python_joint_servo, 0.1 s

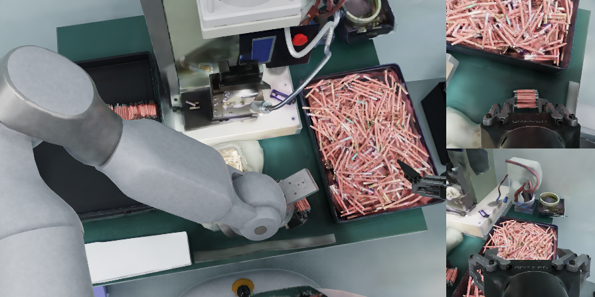R joints -120 72 70 135 19 -31 -38, 303 -332 169, 78 24 -57, 29 -96 0, 102. L joints 160 81 -77 -112 -107 17 -32, 263 -119 15, 12 -41 -91, -96 -28 0, 41. Camera 100 65 1012, 29 -5 -95, -16 -99 0
right.servo_j([-2.100, 1.264, 1.226, 2.351, 0.340, -0.545, -0.669])
right.gripper.move(0.102)
left.servo_j([2.796, 1.409, -1.347, -1.950, -1.860, 0.302, -0.550])
left.gripper.move(0.041)

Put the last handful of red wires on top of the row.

left.servo_j([2.791, 1.405, -1.347, -1.957, -1.860, 0.302, -0.551])
left.gripper.move(0.026)
